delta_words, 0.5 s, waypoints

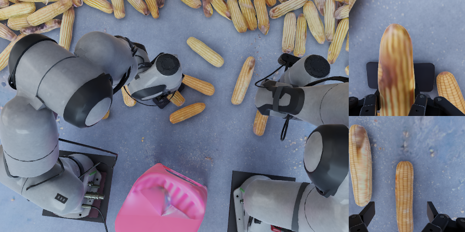R 373 1163 254, 0 100 -1, 94 0 -35, 84. L -19 1251 290, 0 100 1, 70 -1 71, 47. Camera 1304, 0 99 15, 100 0 0

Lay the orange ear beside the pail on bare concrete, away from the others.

R right 0 open 1 L left 41 up 56 away 69 cw 7 close 40
